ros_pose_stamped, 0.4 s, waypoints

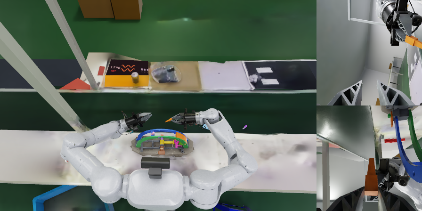R 439 -81 256, 7 95 -29, -99 9 6, 13. L 456 63 293, 34 -91 26, -9 -30 -95, 17. Camera -124 -32 1317, 53 4 -85, 3 -100 -2
right_pose: {position: {x: 0.4386, y: -0.0806, z: 0.2560}, orientation: {x: -0.529, y: 0.604, z: 0.420, w: 0.423}}
right_gripper: {position: 0.0132}
left_pose: {position: {x: 0.4556, y: 0.0635, z: 0.2932}, orientation: {x: -0.165, y: 0.587, z: -0.790, w: 0.064}}
left_gripper: {position: 0.0167}

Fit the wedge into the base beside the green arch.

right_pose: {position: {x: 0.4165, y: -0.1487, z: 0.1836}, orientation: {x: -0.621, y: 0.673, z: 0.323, w: 0.239}}
right_gripper: {position: 0.0000}
left_pose: {position: {x: 0.4555, y: 0.0636, z: 0.2933}, orientation: {x: -0.165, y: 0.587, z: -0.790, w: 0.065}}
